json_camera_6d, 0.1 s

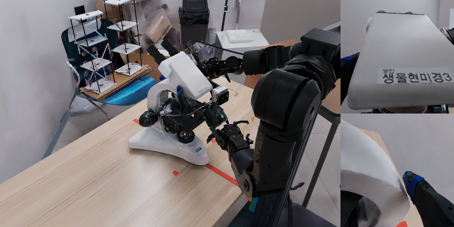R -20 -101 994, -91 31 -29, -41 -82 41, 38. L 61 -93 895, -55 -81 19, 76 -39 51, 86. Camera 768, 0 -79 -61
{"right": {"position": [-0.020, -0.101, 0.994], "rotation": [0.113, -0.488, -0.866, -0.410, -0.816, 0.407], "gripper": 0.038}, "left": {"position": [0.061, -0.093, 0.895], "rotation": [0.340, -0.432, -0.835, 0.762, -0.395, 0.514], "gripper": 0.086}}

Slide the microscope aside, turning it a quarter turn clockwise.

{"right": {"position": [-0.020, -0.104, 0.996], "rotation": [0.113, -0.491, -0.864, -0.407, -0.816, 0.410], "gripper": 0.035}, "left": {"position": [0.061, -0.093, 0.895], "rotation": [0.340, -0.432, -0.835, 0.762, -0.395, 0.514], "gripper": 0.071}}
